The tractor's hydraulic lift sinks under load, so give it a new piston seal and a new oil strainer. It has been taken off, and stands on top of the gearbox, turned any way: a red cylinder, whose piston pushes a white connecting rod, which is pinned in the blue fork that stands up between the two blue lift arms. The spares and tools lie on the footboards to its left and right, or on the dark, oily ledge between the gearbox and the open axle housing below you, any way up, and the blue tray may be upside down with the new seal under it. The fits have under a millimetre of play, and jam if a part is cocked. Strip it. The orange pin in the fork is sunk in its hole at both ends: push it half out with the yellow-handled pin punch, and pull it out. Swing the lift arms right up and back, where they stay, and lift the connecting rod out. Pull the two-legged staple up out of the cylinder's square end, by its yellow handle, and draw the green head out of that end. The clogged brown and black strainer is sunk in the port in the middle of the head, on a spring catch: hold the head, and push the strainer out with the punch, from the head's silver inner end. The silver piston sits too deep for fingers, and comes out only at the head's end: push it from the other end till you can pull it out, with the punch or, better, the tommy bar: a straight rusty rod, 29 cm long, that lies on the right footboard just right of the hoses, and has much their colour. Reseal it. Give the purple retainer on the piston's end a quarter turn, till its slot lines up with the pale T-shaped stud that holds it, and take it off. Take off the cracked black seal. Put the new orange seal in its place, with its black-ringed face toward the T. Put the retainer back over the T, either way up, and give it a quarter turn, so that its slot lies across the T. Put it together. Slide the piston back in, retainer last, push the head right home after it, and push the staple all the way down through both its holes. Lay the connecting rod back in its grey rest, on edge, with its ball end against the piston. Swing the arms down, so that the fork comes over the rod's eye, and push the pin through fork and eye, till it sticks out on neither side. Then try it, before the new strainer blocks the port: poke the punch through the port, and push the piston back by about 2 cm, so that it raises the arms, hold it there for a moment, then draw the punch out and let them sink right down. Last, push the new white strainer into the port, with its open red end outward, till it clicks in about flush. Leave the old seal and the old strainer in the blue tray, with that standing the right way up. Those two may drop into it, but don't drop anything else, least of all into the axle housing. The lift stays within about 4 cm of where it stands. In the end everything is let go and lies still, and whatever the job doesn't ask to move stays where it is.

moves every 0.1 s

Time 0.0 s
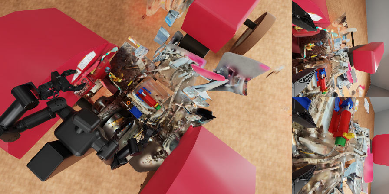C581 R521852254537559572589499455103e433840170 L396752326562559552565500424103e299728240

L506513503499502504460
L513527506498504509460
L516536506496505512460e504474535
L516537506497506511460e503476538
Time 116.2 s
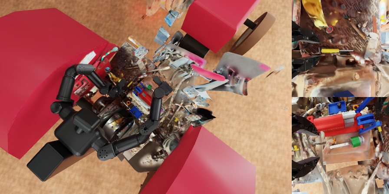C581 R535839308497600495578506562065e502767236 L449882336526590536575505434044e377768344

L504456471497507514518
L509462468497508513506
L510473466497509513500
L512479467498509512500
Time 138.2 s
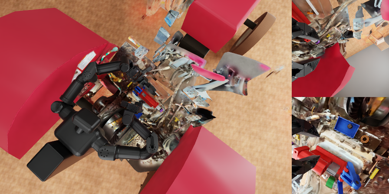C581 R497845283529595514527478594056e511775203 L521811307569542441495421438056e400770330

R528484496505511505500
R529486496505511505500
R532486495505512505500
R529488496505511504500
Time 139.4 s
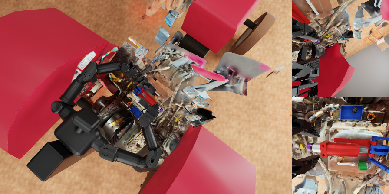C581 R523839279518597519561474574057e510775186 L521811307569542441495421438056e400770330

R509503499501503501500
R507503499501503501500
R507502499501503501500
R507502499
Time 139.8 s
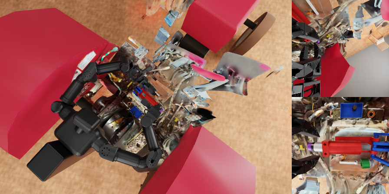C581 R526841279517597519565474572057e510776186 L521811307569542441495421438056e400770330

R507502499501502500500
R505502499
R503501499
hold
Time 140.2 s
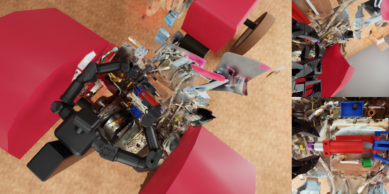C581 R527841279517597519566474571057e510776185 L521811307569542441495421438056e400770330

R502500500
R502500500
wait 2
R504509500500502499500
R507517500501502498500
R504517500
R501515500
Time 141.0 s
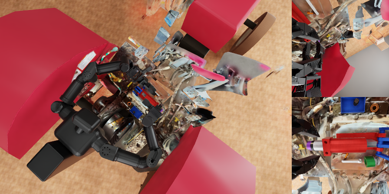C581 R529846279520596520567472569057e509778185 L521811307569542441495421438056e400770330

R502513501
R500513502
R500509501
R499507501
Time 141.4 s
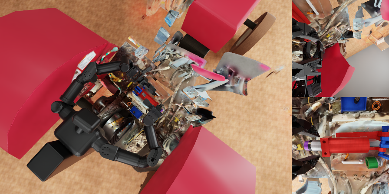C581 R530849280520596520567472569057e509779186 L521811307569542441495421438056e400770330

R500507501
R499508501
R499508501
R499508501
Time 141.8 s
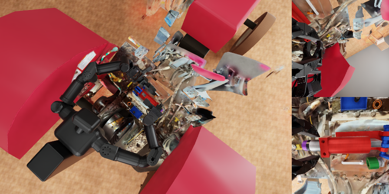C581 R531852280520596520567472569057e510780187 L521811307569542441495421438056e400770330

R500508501
R499505500
R498503500499500500470
R498502500499500500470
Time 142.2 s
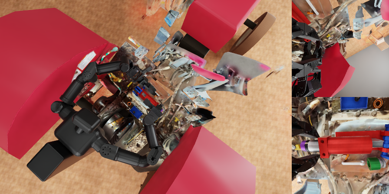C581 R531853280520596520567472569045e510780187 L521811307569542441495421438056e400770330

R499501500500500500478
R500500501500500500489
R500500501500500500489
R500500501500500500489
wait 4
R504500496 L498498502506504496500
R509500492 L495496503511508493500
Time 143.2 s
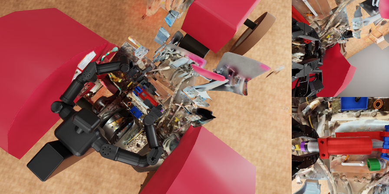C581 R531853280519596520567472569039e510780187 L521811308568543441492424436056e400770331

R513500488 L493494503513510492500
R515500485 L493496504513510491500
R512500488 L492498504513510491500
R512499489 L491500504513510492500
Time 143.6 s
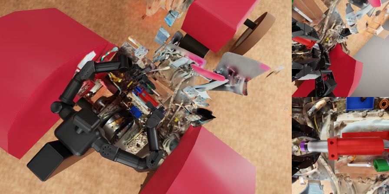C581 R535854275519596519567473569039e509779182 L518809310565546439471441424056e397766333

R513498489 L492500504513510492500
R513498489 L492500504513510492500
R512485493500494495490 L492501503513510492500
R510471497500488490490 L492502503513510492500
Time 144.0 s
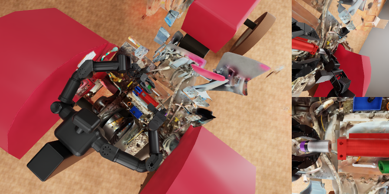C581 R540851271522595520561470573039e507778177 L515809312562550440454461420056e394763335

R506468501501485488490 L491502504513510492500
R503474502501485488490 L491503504513510492500
R501480503500485489490 L492503504513510492500
R500482504500484489490 L492503503512510492500
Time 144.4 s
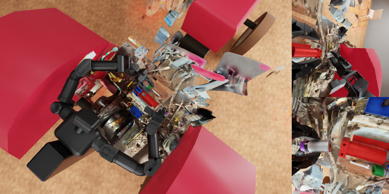C581 R541842272531591526541462583039e506775172 L512810314560554441440481422056e391762337

R499484505500484489490 L492503504512510492500
R499485506501484489490 L492504504513510492500
R497486507501484490490 L492504504513510492500
R497487507501484490490 L492504503513510492500
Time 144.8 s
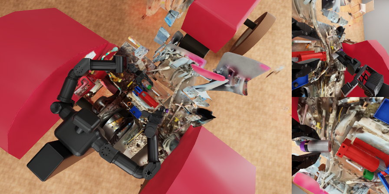C581 R540836275538585536511458590039e504774167 L509811316559558443427506432056e387762339

R497488508501484489490 L492505503513510492500
R496489508501484490490 L492505503512510492500
R495490509501484490490 L493506503512510492500
R496490509501485489490 L493506503512510493500
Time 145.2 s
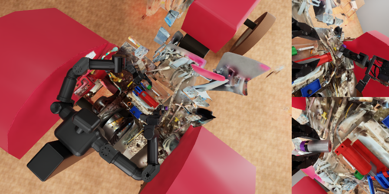C581 R538832279540579546483457589039e502773165 L507813318558561446421528446056e385762340

R495492509501484490490 L493507502513510493500
R494492509501484490490 L494507502513509492500
R497492508500485490490 L496507501512509492500
R495493509500485490490 L497508501512510492500
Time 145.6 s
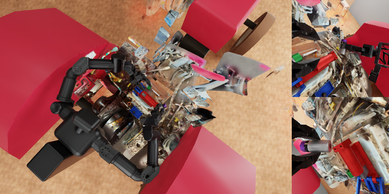C581 R535830283539574556457461581039e501772163 L505815318558564449419546465056e384762341

R496493510501484489490 L499505501507506495500
R495493510501484489490 L499504500
R496494510501485490490 L500502499
R495494511501485490490 L500502499
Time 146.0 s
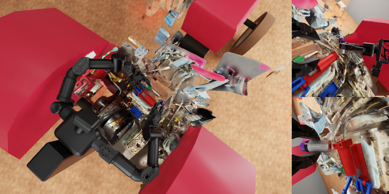C581 R533829287535568565433469568039e501772163 L505816319558564450419550469056e384763341

R495494511501485489490 L500502499
R493494512501484489490 L500502499
R493495512501484489490 L500502499
R494495512500485489490
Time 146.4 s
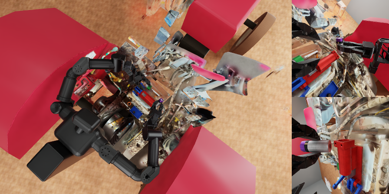C581 R530828291529562573416481550039e502772163 L505816319558564450419550469056e384763341

R493495512500485489490
R493495513500484489490
R493495512500485489490
R493495513500485489490
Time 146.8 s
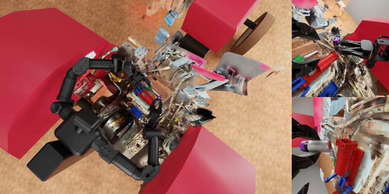C581 R527828295521559578405495530039e503772165 L505816319558564450419550469056e384763341

R492496513500484489490
R491497513499484490490e503507507
R492498512499485490490e504507508
R491499513499485490490
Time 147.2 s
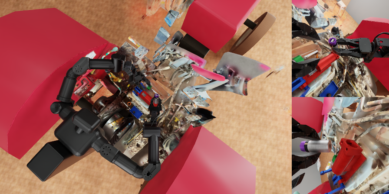C581 R523828300512558580401511507039e504774168 L505816319558564450419550469056e384763341

R491501512498485490490
R492497513498485489490
R492496513498484489490
R491497513498484490490
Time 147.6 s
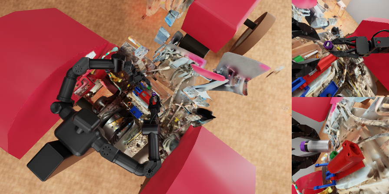C581 R520828304502561579405525483039e506775172 L505816319558564450419550469056e384763341

R493498513498486491490
R493498511498488492490
R494498510499490494490
R496498508499492496490
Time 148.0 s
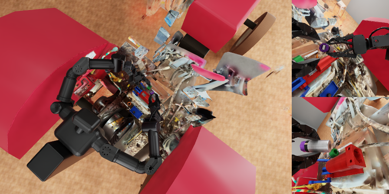C581 R517829307496564577411533468039e507775176 L505816319558564450419550469056e384763341

R497499507499493496490
R497499507500493496490
R496499507500493496490
R497500506499494496490
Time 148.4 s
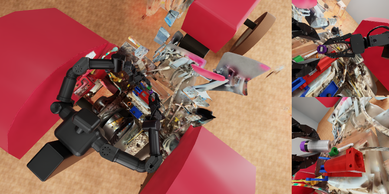C581 R516830309491566575417537458039e508776179 L505816319558564450419550469056e384763341

R498498505500496497490
R499497503
R500497502
R500497502
R500497502
R500497502
R500497502
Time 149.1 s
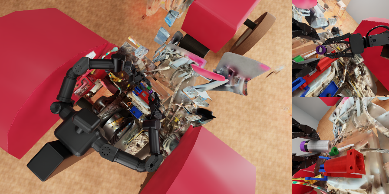C581 R516830310491566575419538456039e508776180 L505816319558564450419550469056e384763341

R500498501
hold
hold
hold
L502506499503505495500
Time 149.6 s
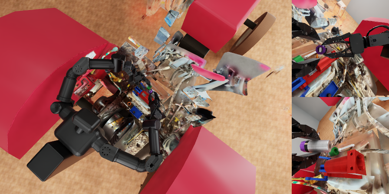C581 R516829310491566575419538456039e508776180 L505816318558564450419551471056e384763341

L504512498506509490500
L507515496503506494500
L507513494
L507508492
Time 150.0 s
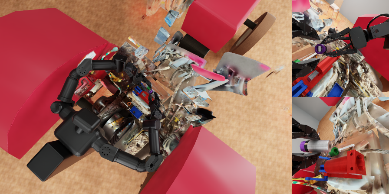C581 R516829310491566575419539456039e508776180 L507821317559562448421558479056e387768340

L504504495
L504503497
L504504498
L504504496
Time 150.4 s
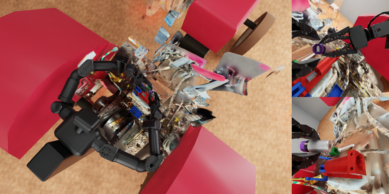C581 R516829310491566575419539456039e508776180 L509822315559562448421558479056e389769339

L504504496
L505505496
L503504497
L501502498500499501466
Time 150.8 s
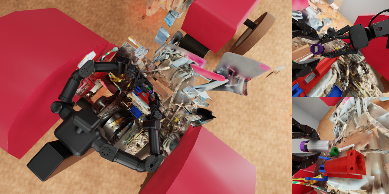C581 R516829310491566575419539456039e508776180 L510824314559561448421558479056e391770338

L500500500501499501466
L500498500500500500475
L499499500500501500489e499504501
L500500500500500500489
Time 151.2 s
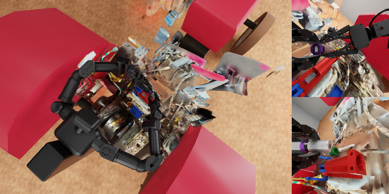C581 R516829310491566575419539456039e508776180 L511824314559562449421558479034e390770338

L500499500499500500489
L499499500491490508490
L500499500482481516490
L498498500479479518490
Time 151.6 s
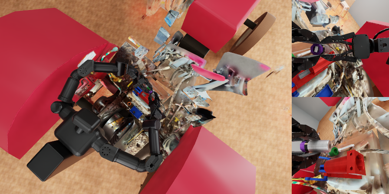C581 R516830310491566575419539456039e508776180 L511824314559562448420540455034e389769339

L498498500479478518490
L499498500479478518490
L499498500480479518490
L499498500480479519490
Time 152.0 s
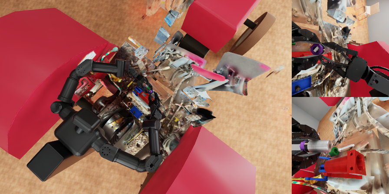C581 R516829310491566575419539456039e508776180 L510824314559561448432505427034e388767339

L500498500479478519490
L501498501479478518490
L501499501479478518490
L501499501479478518490e512497491
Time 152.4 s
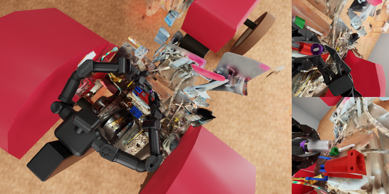C581 R516829310491566575419539456039e508776180 L510824314559561448468459415034e392766336

L501499501479478518490e513498490
L500499501489488511490
L501499501498497503490
hold
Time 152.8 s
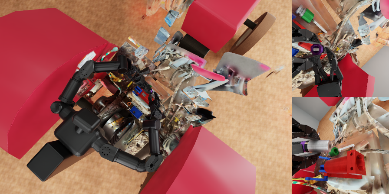C581 R516829310491566575419539456039e508776180 L510824314559562448486444418034e395765334

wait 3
L498498503
L497496504
L496495505
L495495505
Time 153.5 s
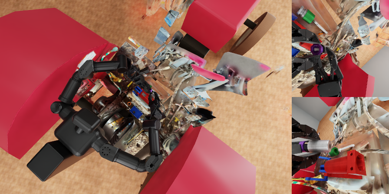C581 R516829310491566575419539456039e508776180 L509823315559562448487444418034e395765335

L495494505
L495494504
L497496502
L499497499
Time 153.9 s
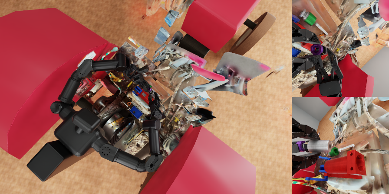C581 R516829310491566575419539456039e508776180 L508822317559562449487444418034e393764336

L500498498
L500498498
L500498498
L500498498
L500498498
L500499498
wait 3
L494493505
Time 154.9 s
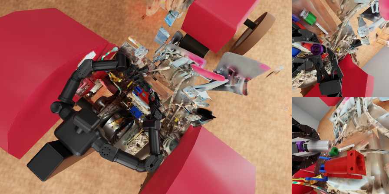C581 R516829310491566575419539456039e508776180 L507821316559562448487444418034e392764336

L487486511
L478493517501499503490
L471504517503498506490
L471510515503498508490
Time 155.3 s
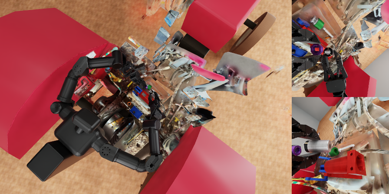C581 R516829310491566575419539456039e508776180 L498820322556566450491445417034e387761339

L473517514503498509490
L476523513504498510490
L475526512503498510490
L475523513504498510490
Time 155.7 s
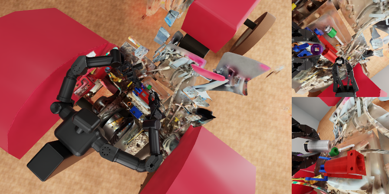C581 R516829310491566575419539456039e508776180 L488829327547576455500449414034e385760340

L472523515504499511490
L472520514504499511490
L472520516504498511490
L472519516504498511490e502492497
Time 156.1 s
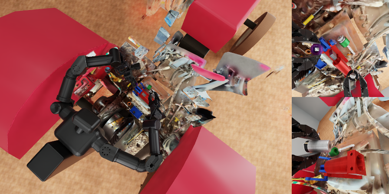C581 R516829310491566575419539456039e508776180 L476837332535584460509454412034e384759340

L471519516504498511490e504492496
L476523514505498512490
L481529511505498511490
L484530507504498510490
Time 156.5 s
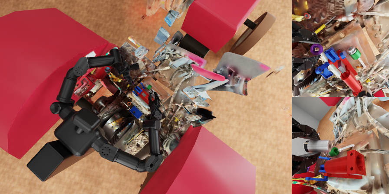C581 R516829310491566575419539456039e508776180 L467847337523591466518462409034e387759339

L489533510505497508490
L496535515508497506490
L497536515508498506490
L494534516508498506490
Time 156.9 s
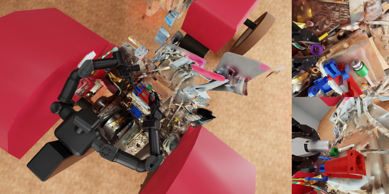C581 R516829310491566575419539456039e508776180 L465858342517595475524472407034e391763337

L493533519508498506490
L491532519507498505490
L489532519507498505490
L485532519506498505490
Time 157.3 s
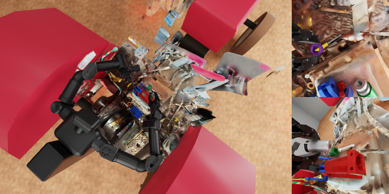C581 R516829310491566575419539456039e508776180 L462871351510599487529485405034e395770335

L484531519505498505490
L483530517506498506490
L485527514506498506490
L488523509505498505490
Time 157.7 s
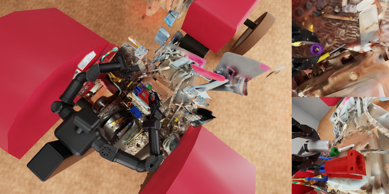C581 R516829310491566575419539456039e508776180 L456882358503600496532495405034e397775333

L490519509505499504490
L492515506504499503490
L495513504
L498512501
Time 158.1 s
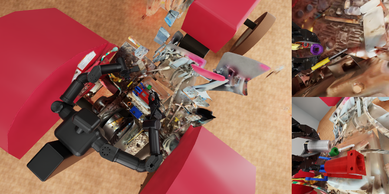C581 R516829310491566575419539456039e508776180 L454887360500600500533500406034e398779332

L498511500
L498510500
L499509500
L499509500
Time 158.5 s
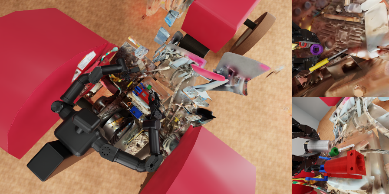C581 R516829310491566575419539456039e508776180 L454890360500600500533500406034e399781331

L499508500e499511499
L498506501e498509500
L500504497
L499502499
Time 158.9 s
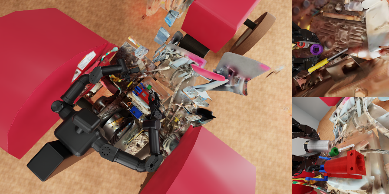C581 R516829310491566575419539456039e508776180 L454892360500600500533500406034e399784331

hold
hold
L499504501
L499506501
L499506500
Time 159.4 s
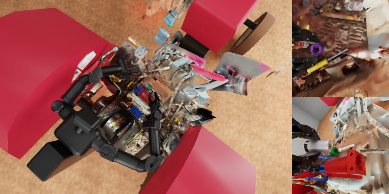C581 R516829310491566575419539456039e508776180 L454893360500600500533500406034e399784330

L499506500
L499507500
L499506500
L499507500
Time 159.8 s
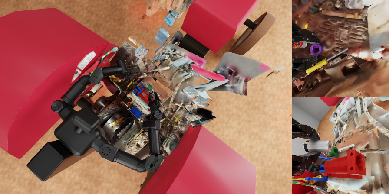C581 R516829310491566575419539456039e508776180 L454895360500600500533500406034e400786329

L499508501
L500500500
L500500500
hold
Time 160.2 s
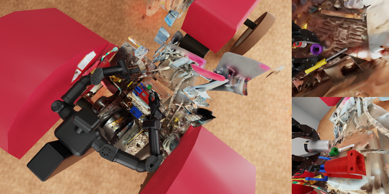C581 R516829310491566575419539456039e508776180 L455895360500600500533500406034e400786329

hold
hold
hold
hold
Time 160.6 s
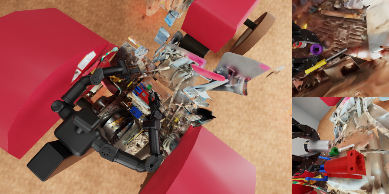C581 R516829310491566575419539456039e508776180 L454895360500600500533500406034e400786329

hold
hold
L500500500500500499519
L500500500500500499519
L500499500499499500516
